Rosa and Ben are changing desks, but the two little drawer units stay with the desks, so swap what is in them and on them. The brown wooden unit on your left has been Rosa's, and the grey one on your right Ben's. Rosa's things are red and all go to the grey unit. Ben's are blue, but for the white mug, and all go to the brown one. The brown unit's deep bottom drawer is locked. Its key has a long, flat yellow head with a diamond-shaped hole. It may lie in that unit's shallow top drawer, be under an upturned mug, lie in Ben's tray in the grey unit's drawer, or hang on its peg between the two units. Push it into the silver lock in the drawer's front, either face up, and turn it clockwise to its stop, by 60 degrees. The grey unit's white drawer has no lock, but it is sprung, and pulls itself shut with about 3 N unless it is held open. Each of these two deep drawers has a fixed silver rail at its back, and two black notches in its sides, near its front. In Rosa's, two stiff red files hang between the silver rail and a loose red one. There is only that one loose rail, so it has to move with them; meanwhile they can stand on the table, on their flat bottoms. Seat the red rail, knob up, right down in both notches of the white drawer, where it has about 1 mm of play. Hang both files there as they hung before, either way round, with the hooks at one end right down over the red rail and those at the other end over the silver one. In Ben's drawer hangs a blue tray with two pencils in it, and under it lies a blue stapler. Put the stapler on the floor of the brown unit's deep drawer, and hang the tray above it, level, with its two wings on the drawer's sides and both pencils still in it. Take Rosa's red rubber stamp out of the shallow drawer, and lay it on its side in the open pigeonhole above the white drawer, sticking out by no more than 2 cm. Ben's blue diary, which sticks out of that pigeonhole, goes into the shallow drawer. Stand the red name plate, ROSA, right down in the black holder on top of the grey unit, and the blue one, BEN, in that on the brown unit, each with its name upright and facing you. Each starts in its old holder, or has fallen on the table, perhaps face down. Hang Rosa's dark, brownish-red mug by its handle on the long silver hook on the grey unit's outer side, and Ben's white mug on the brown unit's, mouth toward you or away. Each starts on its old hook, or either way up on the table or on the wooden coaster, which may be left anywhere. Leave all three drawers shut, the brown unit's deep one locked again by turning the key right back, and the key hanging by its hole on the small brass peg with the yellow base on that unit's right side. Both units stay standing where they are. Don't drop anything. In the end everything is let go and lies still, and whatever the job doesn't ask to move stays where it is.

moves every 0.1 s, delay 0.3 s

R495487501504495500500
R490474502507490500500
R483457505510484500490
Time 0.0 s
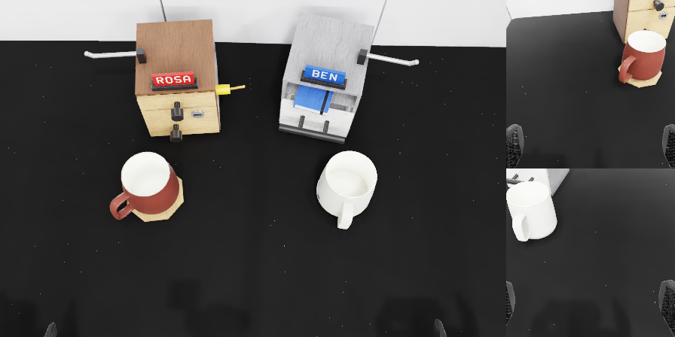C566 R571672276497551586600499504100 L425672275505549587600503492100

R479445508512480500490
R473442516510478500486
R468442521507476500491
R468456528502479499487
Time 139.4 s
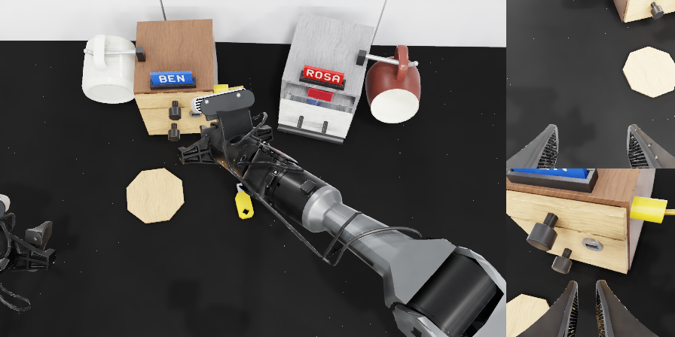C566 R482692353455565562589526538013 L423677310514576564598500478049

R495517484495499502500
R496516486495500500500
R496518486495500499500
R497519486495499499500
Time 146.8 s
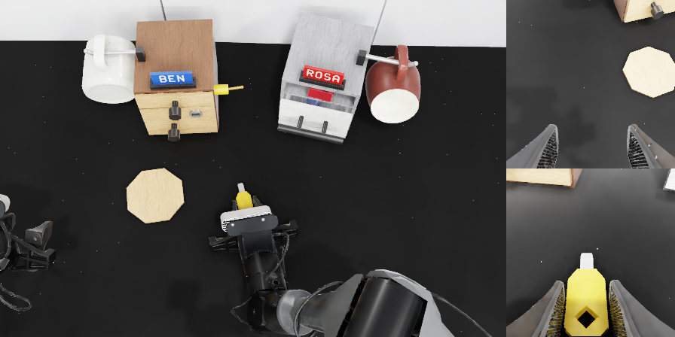C566 R496719333480542589598502521028 L423677310514576564598500478049

R500501499500500500495
R500501499500500500495
R500501499500500500495
R501501499500500500505
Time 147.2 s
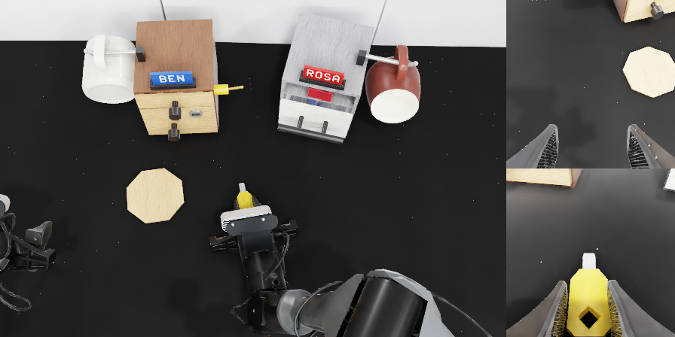C566 R496719333480542588598502521026 L423677310514576564598500478049

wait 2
R500489501
R499478502
R489470513500503499500
R480463525501506499500
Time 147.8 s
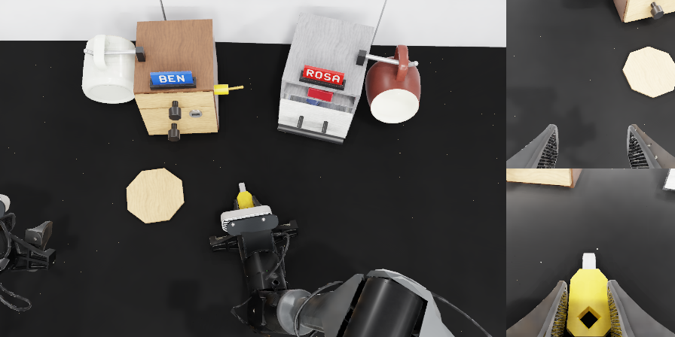C566 R496719333480542588598502521026 L423677310514576564598500478049

R474464532502508500500
R475469534501509500500
R481478529501508499500
R484484525500507498500
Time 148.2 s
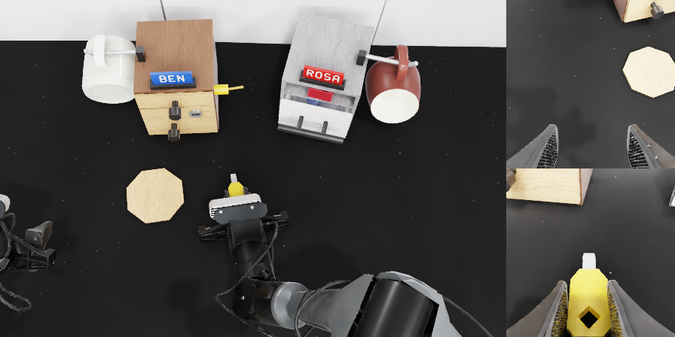C566 R491712337482543588598503518026 L423677310514576564598500478049

R487486522500506498500
R488486520500505498500
R492487518501505498500
R495488514501504498500
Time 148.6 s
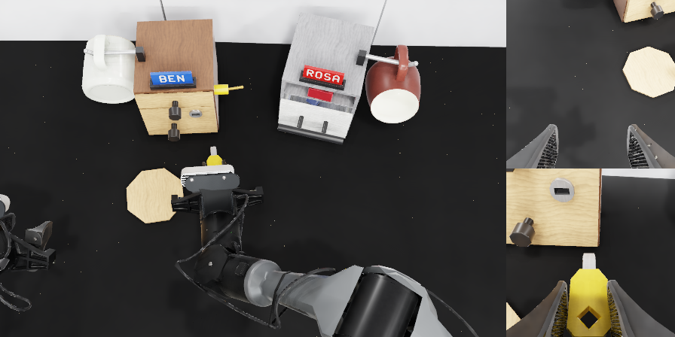C566 R483706345488543590599504511026 L423677310514576564598500478049

R498489512502504498500
R500490511502504498500
R500490511502504498500
R501490511501504498500
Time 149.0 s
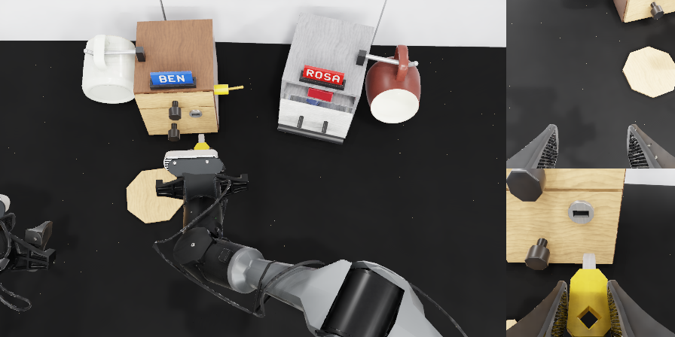C566 R478703350491544589600504508026 L423677310514576564598500478049

R501490510501504498500
R501490510501504499500
R502491508502504499500
R504492506502503499500
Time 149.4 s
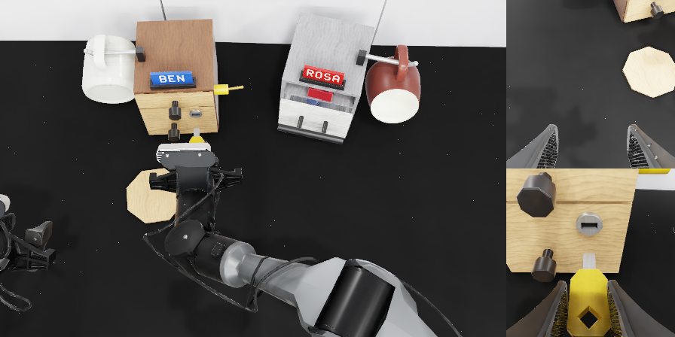C566 R476702352493544590600503507026 L423677310514576564598500478049

R505494504502503498500
R505494503501502498500
R505494503501502498500
R505493503
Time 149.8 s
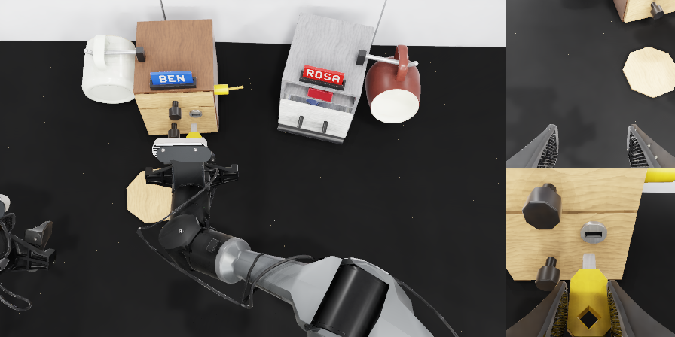C566 R475702354494544590600503505026 L423677310514576564598500478049

R504494503
R503495502
R502496501
R501498501
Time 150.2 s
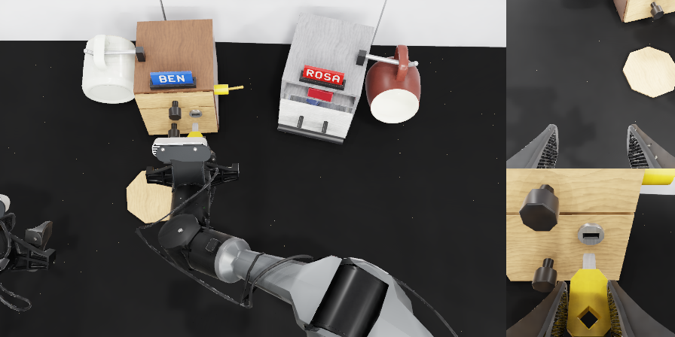C566 R476701354495543590600502504026 L423677310514576564598500478049

hold
R500498500
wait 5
R499496501502500501500
R498494503503499502500
R498495503502499502500
R498496504
R499498504
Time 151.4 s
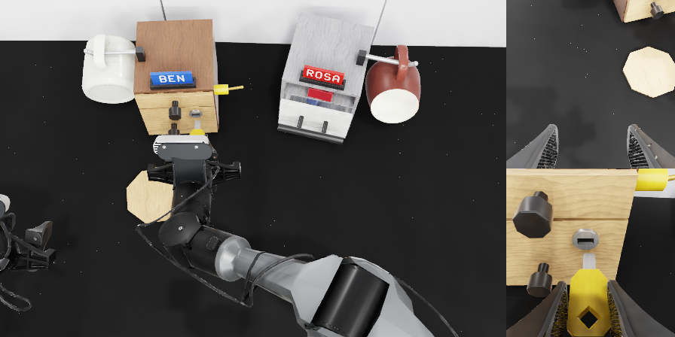C566 R476700355496543590600501503026 L423677310514576564598500478049

R498499504
R498499504
R497500504
R497501505
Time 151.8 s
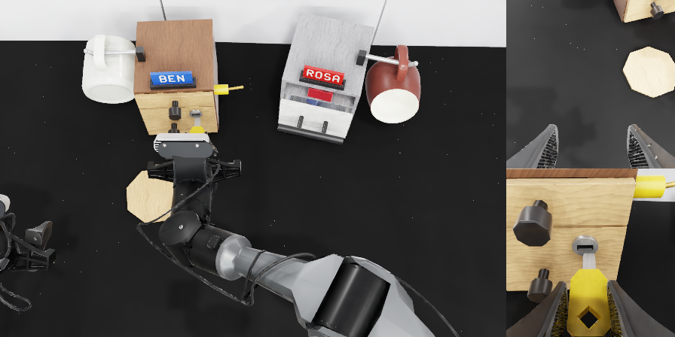C566 R477699355496542591600502503026 L423677310514576564598500478049

R496501506
R496502505
R496504503
R496504503
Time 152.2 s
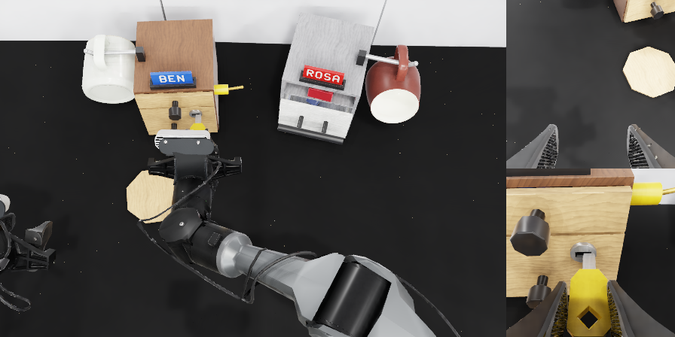C566 R477698356497541591600503502026 L423677310514576564598500478049

R496504503
R496504503
R497504503
R499503503
R500502503
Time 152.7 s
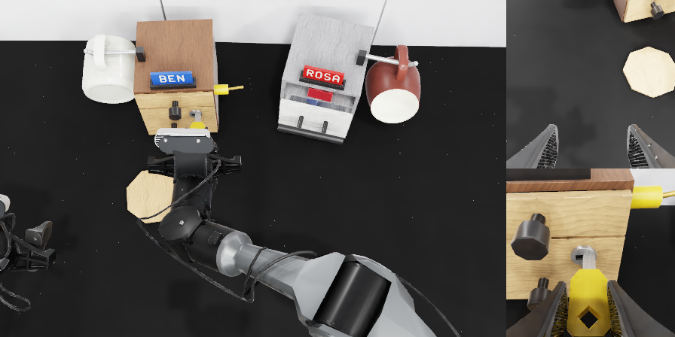C566 R477698357496541591600503502026 L423677310514576564598500478049

R499502502
R500502502
R501501502
R502500501
R500499497
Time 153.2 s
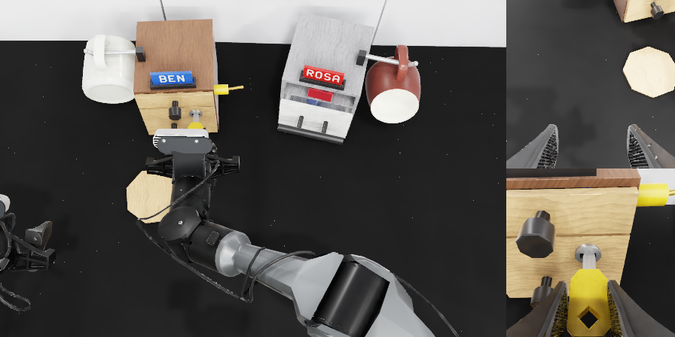C566 R476699357495541591600503503026 L423677310514576564598500478049

R500500496
R500500496
R501500497
R502500498
R502500498
R502500498
R502500499
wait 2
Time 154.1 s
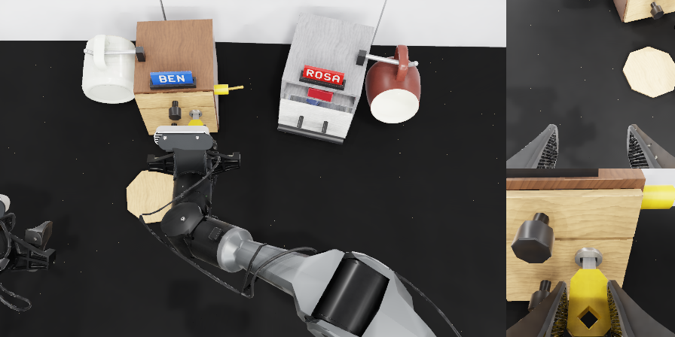C566 R476699358494541591600503505026 L423677310514576564598500478049

hold
R501500503
R500500507
R499499509500499500500
R498499511
R498499510
R498499509
